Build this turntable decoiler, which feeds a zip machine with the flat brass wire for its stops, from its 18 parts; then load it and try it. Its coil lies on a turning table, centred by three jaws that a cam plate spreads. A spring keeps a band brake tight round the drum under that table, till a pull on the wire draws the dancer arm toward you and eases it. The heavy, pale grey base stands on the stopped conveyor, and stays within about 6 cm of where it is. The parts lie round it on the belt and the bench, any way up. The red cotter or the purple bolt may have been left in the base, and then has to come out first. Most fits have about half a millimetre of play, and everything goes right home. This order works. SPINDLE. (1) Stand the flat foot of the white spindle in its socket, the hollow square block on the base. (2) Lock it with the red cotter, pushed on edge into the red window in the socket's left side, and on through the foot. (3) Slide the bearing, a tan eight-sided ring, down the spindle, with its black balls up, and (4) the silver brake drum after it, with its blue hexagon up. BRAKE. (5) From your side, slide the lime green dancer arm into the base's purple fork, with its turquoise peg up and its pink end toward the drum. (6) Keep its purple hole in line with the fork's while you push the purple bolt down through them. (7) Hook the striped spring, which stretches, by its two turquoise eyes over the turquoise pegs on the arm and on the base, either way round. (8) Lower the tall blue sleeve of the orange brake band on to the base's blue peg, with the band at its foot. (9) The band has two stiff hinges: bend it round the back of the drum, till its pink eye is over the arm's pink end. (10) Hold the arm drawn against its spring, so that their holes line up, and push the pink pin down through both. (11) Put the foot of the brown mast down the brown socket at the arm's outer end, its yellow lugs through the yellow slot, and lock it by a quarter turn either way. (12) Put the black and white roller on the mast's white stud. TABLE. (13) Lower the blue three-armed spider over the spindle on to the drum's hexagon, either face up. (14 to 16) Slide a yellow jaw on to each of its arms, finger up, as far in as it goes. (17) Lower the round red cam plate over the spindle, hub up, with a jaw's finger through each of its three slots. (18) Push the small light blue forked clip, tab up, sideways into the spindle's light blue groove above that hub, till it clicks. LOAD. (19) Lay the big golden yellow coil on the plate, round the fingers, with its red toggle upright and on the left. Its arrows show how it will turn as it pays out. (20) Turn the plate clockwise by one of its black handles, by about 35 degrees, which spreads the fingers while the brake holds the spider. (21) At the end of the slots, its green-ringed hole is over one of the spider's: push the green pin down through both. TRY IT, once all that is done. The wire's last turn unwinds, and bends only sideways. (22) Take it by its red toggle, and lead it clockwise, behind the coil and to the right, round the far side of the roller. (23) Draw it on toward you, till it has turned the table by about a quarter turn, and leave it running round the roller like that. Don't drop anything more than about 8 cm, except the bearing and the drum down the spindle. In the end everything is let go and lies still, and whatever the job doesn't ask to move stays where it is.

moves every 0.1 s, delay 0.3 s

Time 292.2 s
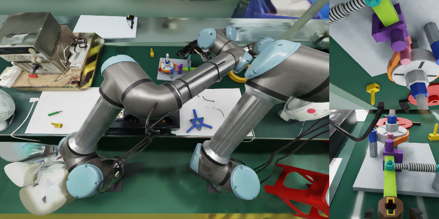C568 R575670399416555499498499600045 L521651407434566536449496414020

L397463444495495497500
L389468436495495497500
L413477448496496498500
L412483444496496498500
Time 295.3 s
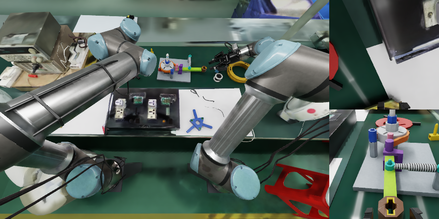C568 R575671399416555499498499600045 L421646362442582500471480406020

L395530451495487480500
L394530442498487479500
L388532429500487477500
L413525441501490482500
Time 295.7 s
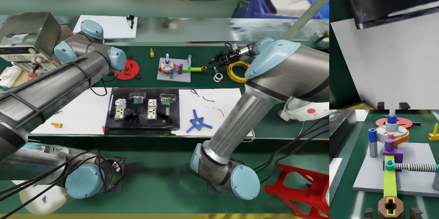C568 R575671399416555499498499600045 L393653354456589487479476405020

L415525434504490482500
L419523429506490482500
L418523421509490482500
L422522416511490483500
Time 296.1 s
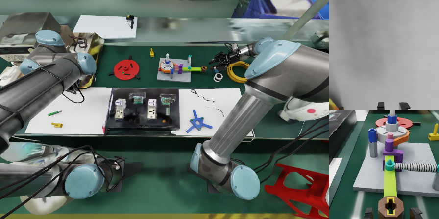C568 R575671399416555499498499600045 L369660339473595482485478404020

L429519416512491485500
L440516421512492488500
L452512430512493490500
L463509443510495493500
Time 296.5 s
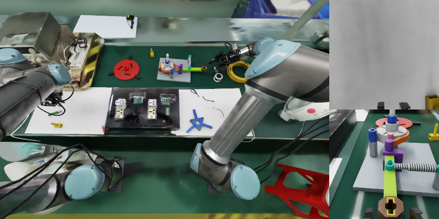C568 R575671399416555499498499600045 L349666321489599487491486401020

L475507458508496495500
L485504473505498497500
L492503484503499499500
L496501492
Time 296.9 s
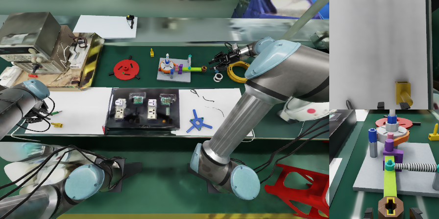C568 R575671399416555499498499600045 L336669304499600496496496400020

L498501496
hold
hold
hold
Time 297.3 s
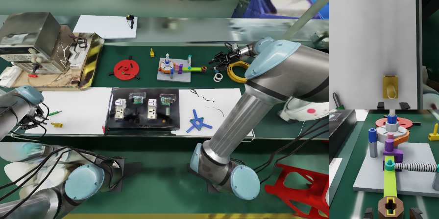C568 R575671399416555499498499600045 L334670299500600500497500400020

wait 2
R508501492501496498500
R522502476503489494500
R530502467504486493500
R527500471504487493500
R520498479503491495500
R512498488502495497500
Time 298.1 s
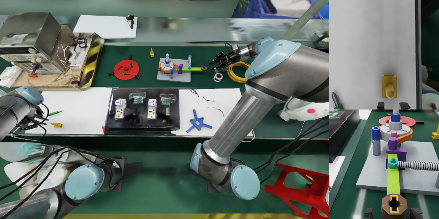C568 R577671397417556496495499600045 L333670299500600500497500400020

R507498494
R504498497
R502498499
hold
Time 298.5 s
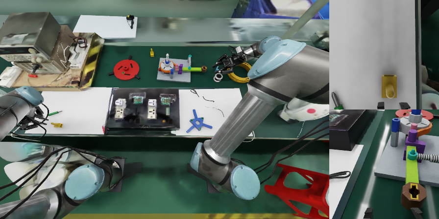C568 R582671391421560491486497599045 L333670299500600500497500400020

hold
hold
hold
hold
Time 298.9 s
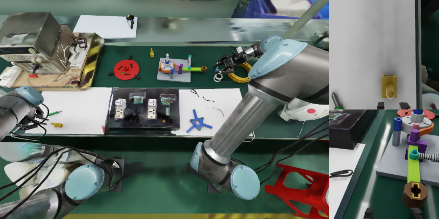C568 R583671391421561490485496599045 L334670299500600500497500400020

hold
R500502496500498500500
R504506484501494498500
R509511466502487495500
R517516444504478491500
R525519422505470489500
R533521403506461488500
R541520389505454488500
R548517379504449489500
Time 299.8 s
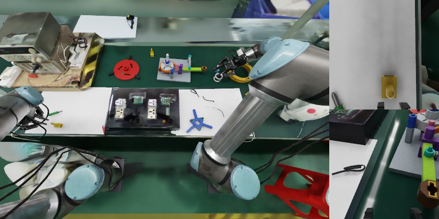C568 R585673384424563484476495597045 L334670299500600500497500400020

R539512405502460492500
R542507403501458494500
R545503403499457496500
R549499400497454498500
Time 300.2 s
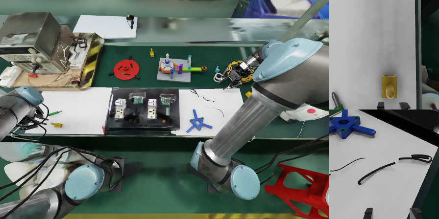C568 R594678359441572463443495582045 L334670299500600500497500400020

R550495401495453499500
R547492411494456500500
R541491426493463501500
R531492446494472501500
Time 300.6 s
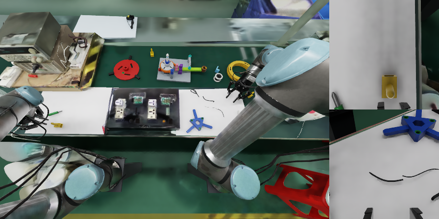C568 R605679335461574445418498557045 L334670299500600500497500400020

R520494465496482501500
R512496480498490501500
R506498490499495500500
R503499495
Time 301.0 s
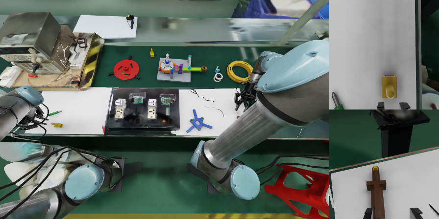C568 R615677316480571432404500528045 L334670299500600500497500400020

R502500498
hold
hold
hold
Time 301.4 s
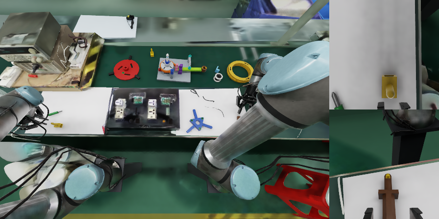C568 R617677313484570430402500522045 L334670299500600500497500400020

hold
hold
R499505499500500500489
R499510498500500500489
R499514498500500501489
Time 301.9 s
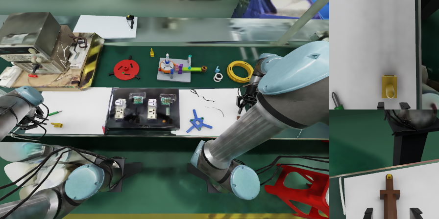C568 R617677313485570430402500521045 L333670299500600500497500400020

R499517497
R499517497
R499516498
R499515498
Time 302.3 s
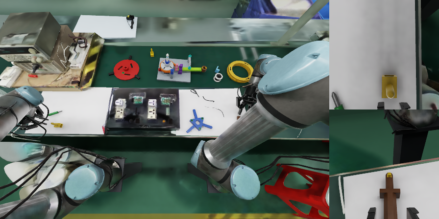C568 R617678312485570430402500521036 L333670299500600500497500400020

R499513498
R498512497
R498510496
R498509495
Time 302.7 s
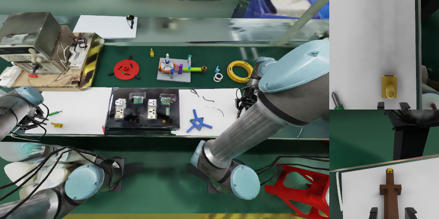C568 R617682312485570430402500521034 L333670299500600500497500400020

R498508495
R499507495
R499506496
R499506496
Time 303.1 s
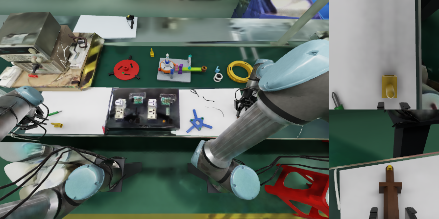C568 R617684311484570430402500521034 L333670299500600500497500400020

R499505496
R499505496
R499505497
R499504497
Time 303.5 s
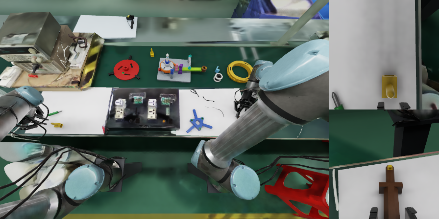C568 R617685310484570430402500521034 L333670299500600500497500400020

R499504497
R499504497
R499504497
R499504497
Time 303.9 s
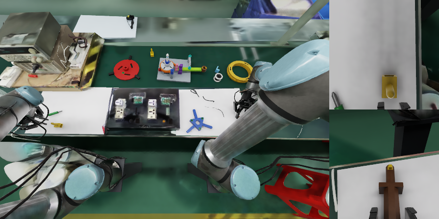C568 R616686309484570430402500521034 L333670299500600500497500400020

R499504497
R499504497
R499504497
R499504498500501500466
